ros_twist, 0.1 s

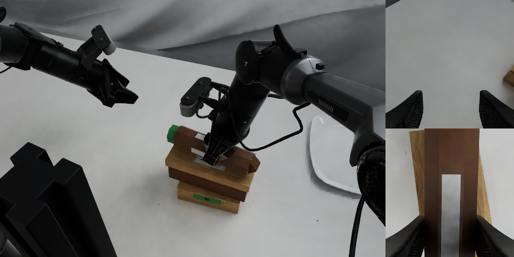R 299 0 145, 4 24 -97, 99 -17 0, 42. L 378 228 168, 51 -52 -68, -71 -70 1, 51. Camera -100 -86 616, 66 23 -72, 32 -95 0

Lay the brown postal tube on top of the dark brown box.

right_twist: {linear: {x: -0.001, y: -0.001, z: -0.021}, angular: {x: 0.00, y: 0.00, z: 0.00}}
right_gripper: {position: 0.031}
left_twist: {linear: {x: 0.000, y: 0.000, z: 0.000}, angular: {x: 0.00, y: 0.00, z: 0.00}}
left_gripper: {position: 0.052}
